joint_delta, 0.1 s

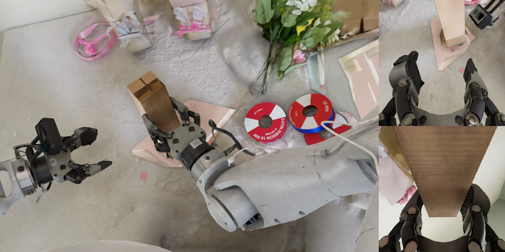R joints -21 -65 -35 -98 -168 -31 61, 398 55 160, 79 61 0, -59 77 25, 62. L joints 71 -17 -38 -103 51 -26 12, 343 203 126, 39 -79 -48, -90 -44 0, 67. Camera 122 -218 855, 31 27 -91, -5 -95 -30

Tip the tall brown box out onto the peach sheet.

R507493491497509498505493 L500500500500500500500501
